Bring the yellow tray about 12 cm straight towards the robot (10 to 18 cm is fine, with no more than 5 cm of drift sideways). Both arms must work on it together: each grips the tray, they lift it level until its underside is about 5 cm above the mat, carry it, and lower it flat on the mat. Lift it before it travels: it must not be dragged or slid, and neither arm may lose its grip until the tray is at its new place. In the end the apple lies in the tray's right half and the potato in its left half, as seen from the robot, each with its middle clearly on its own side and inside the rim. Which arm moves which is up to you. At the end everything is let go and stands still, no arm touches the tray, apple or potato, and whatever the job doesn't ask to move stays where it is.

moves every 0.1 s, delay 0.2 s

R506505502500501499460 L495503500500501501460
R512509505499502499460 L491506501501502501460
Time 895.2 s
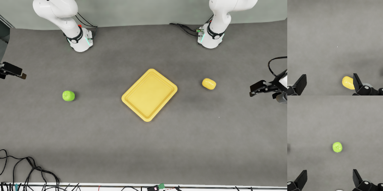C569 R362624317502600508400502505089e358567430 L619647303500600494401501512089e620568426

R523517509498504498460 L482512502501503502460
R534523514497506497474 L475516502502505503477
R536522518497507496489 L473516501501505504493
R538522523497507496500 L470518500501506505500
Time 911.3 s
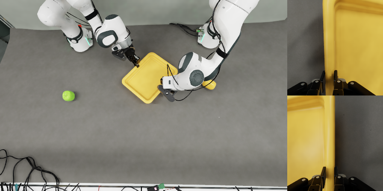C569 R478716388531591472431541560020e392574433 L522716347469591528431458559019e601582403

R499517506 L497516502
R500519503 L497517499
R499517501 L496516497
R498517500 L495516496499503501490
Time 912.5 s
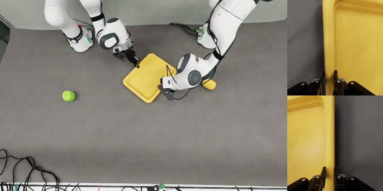C569 R478725390532590472432543559020e406580444 L523725350468591528430458558019e600585400

R494505501 L491504496
R494504500 L491503496
R494503500 L491503496
R494503500 L491503496
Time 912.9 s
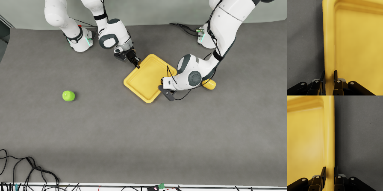C569 R478726390532590472432543559020e407581444 L523726350469591528431458558019e600585400

R494503500 L491503496
R495503500 L493502496
R497502500 L495501497
L498501498
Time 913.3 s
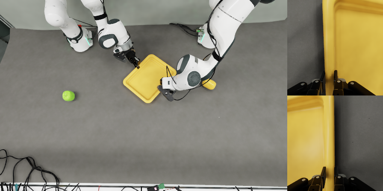C569 R477726390532591472432542560020e407581444 L522727349468591528432458560019e599586399

hold
hold
hold
hold
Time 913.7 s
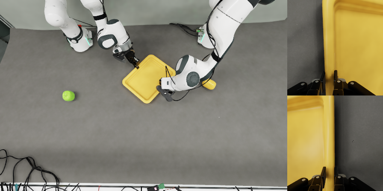C569 R477726390532591472433542561020e407581444 L521727349468591528433458561019e599587399

hold
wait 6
R501500501500499500540 L502500500500500500540
R500499501500499500540 L502499500500500500540
R500497502500499500540 L502497499500500500540
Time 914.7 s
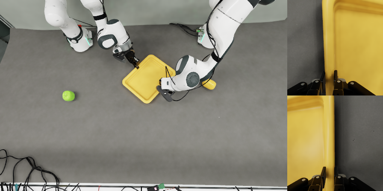C569 R477727390532591472433542561024e407581444 L521727349468591528433458561024e598587399

R500495502500499500540 L502495499500499500540
R498487503500500500540 L503487496500499500540
R495479504500500500537 L505480495500499500532
R486463508501500500525 L511467491499501500519
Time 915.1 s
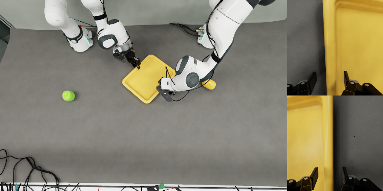C569 R477727390531591472432542560064e406581445 L521727349469591528433458561069e599587398

R477447511501500501513 L517456489499503500506
R465442509503500502500 L522453491497507500500
R455444508505500502500 L526453494496510500500
R448451506507500502500e389463464 L528458497494513500500
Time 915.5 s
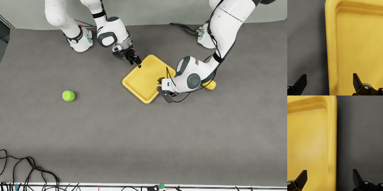C569 R475720390529591469432542559089e399576444 L523721345470591529435459563088e600585400

R456463506507499501500 L522468501496510501500
R456472500507499500500 L524474504496510501500
R456480493506499500500 L527478507495512501500
R453485487505500501500e428495473 L532478508495514500500
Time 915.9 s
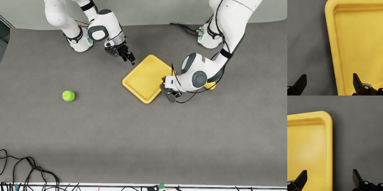C569 R462710388526593474430537561089e378568438 L529713342474592528443462573088e603581404

R461487490505500501500e437497476 L529480509495511500500
R461488491505500501500e434500476 L531480510495511500500
R461489494506499501500 L533482511495512500500
R458489493506498501500 L537483513495513500500
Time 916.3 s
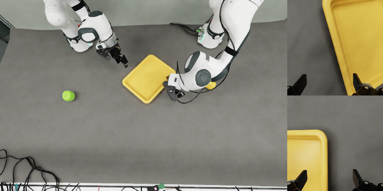C569 R451709381523594474430534563089e367567434 L534711342477593528452464580088e604579406

R466489496506498500500 L532484512495510500500
R465489494506498499500 L533485513495511500500
R463489492506499499500 L534485514494512500500
R458489488506499499500 L536486514494514500500
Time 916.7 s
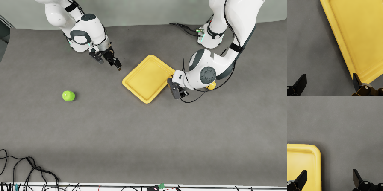C569 R441708377519596477429529564089e356567430 L542709343480594527462467586088e606577409

R466489492505499499500 L532487513495511500500
R466489492505499498500 L533487513494511500500
R465489492505498498500 L534487513494511500500
R461490489505498499500 L536487513493513500500
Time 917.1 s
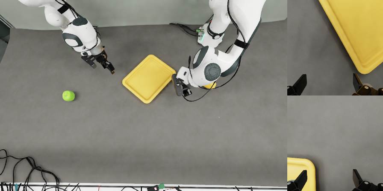C569 R430708371516597480428525565089e345568428 L549709344484595526473471592088e608574413

R468490492505498498500 L531488511494510500500
R468489491505499498500 L532488511493511500500
R467489489504499498500e447518507 L533489511493512500500
R462488485504499499500e449518510 L535489511492513500500
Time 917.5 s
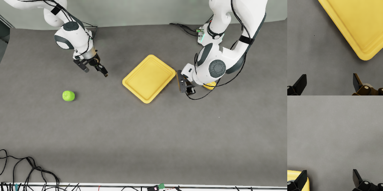C569 R419707366513598484427520565089e335571428 L556708346487596525484474595088e610572416

R470489487503499498500 L531490510493510500500
R469488486504500498500 L532489510493510500500
R468489486504500499500 L533489511493512500500
R463489483505500499500 L536489511492513500500
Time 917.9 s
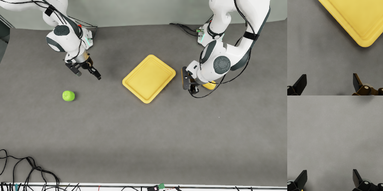C569 R408707360511598486426517565089e328573429 L563707347490597522496477597088e611570420

R471489487504500498500 L531490511493510500500
R470489487505500498500 L532490511492510500500
R469490487505500498500 L533490511492512500500
R465490484505500498500 L536490512492513500500
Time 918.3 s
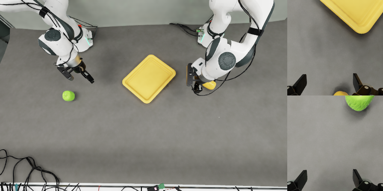C569 R397706354507599488426513566089e323575431 L570706348493598519508481598088e612569424

R472491488505500498500 L531490511493511500500
R471491487505500498500 L532489511493511500500
R469491487505500498500 L533489511492512499500
R465491484505500498500 L536490512492513499500
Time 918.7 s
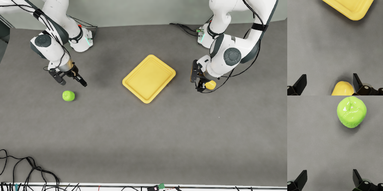C569 R386705348504600491426509566089e320576431 L577706349495599516520485597088e613567429

R472491488504500497500e480511506 L531491512493510500500
R471492487505500497500e481510505 L534490512492511500500
R470493488505500498500 L536490512492512500500
R468493486505500499500 L537490512492513500500
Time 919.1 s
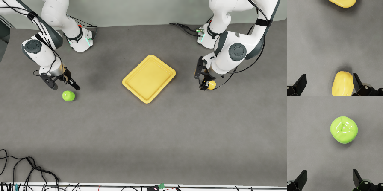C569 R376704343502600494425506566089e318577432 L584705350497599512532489594088e614566434

R477494490504500498500 L530491512493509499500
R481495492504500498500 L528491512493509499500
R485496494504500498500 L525491511493508499500
R487497495504500498500 L525491511493508500500
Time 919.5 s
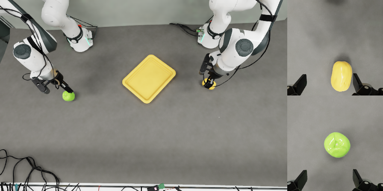C569 R366703338500600496425503567089e317577432 L592704351498600509543493590088e615565438

R490497496504500497500 L524492510494507500500
R492497497503500497500 L522492510494506500500
R494497498503500497500 L520492509495505500500
R495498498503500497500 L518492509495504500500
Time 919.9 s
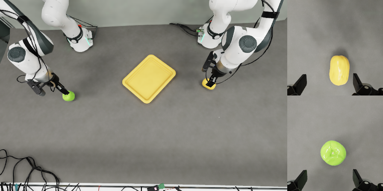C569 R362703335498600497425501567089e317578431 L596704352499600506550496587088e616564441

R496498499504500497500 L518492509495504499500
R496498499504500497500 L518493509495504499500
R496498499504500497500 L518493509495504500500
R498498499503500497500 L516493509495503500500
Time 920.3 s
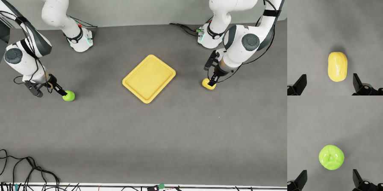C569 R359702334497600498426500567089e317578431 L599704353499600504554497584088e616564443

R500499501503500497500 L514493509496501500500
R502499503503500496500 L511493509496500500500
R503499504503500496500 L509493508496500500500
R504499504503500496500e490506500 L509493508496500500500
